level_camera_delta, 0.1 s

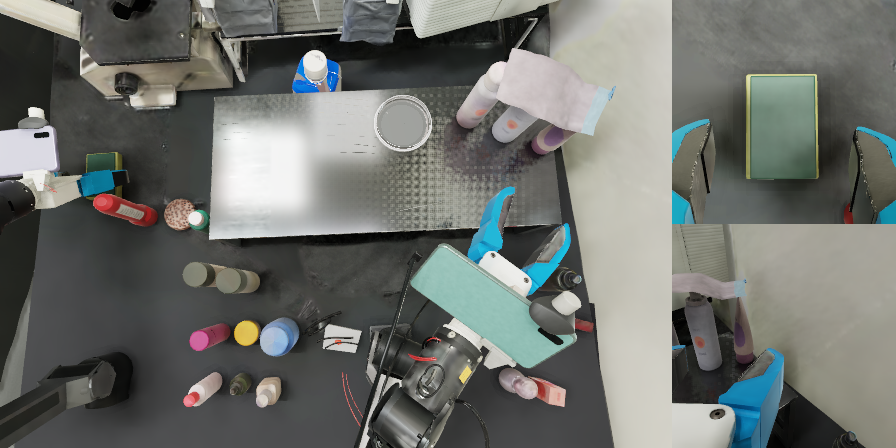R 262 558 98, 60 26 76, 78 0 -62, 74. L -498 816 222, -3 89 45, 100 0 7, 106. Camera 855, -1 99 15, 100 1 0

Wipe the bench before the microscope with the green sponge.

R500500500500500500501 L497516507500500500499
